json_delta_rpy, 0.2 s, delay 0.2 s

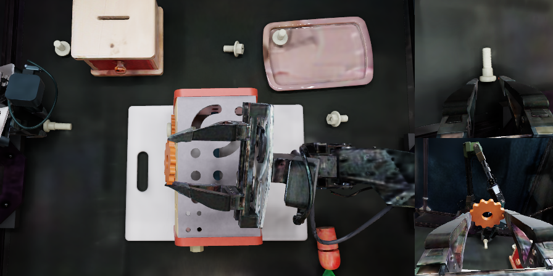R 20 45 292, 2 98 19, 96 -7 26, 49. L 109 342 21, -21 -39 -89, -97 -3 24, 30. Camera 1 4 698, 12 1 -99, 0 -100 -1

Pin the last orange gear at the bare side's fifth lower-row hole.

{"right": {"grip": 0.11}, "left": {"position": {"x": 1.3, "y": 0.9, "z": 4.9}, "rotation": {"roll": -0.2, "pitch": 0.1, "yaw": -0.2}, "grip": 0.00}}
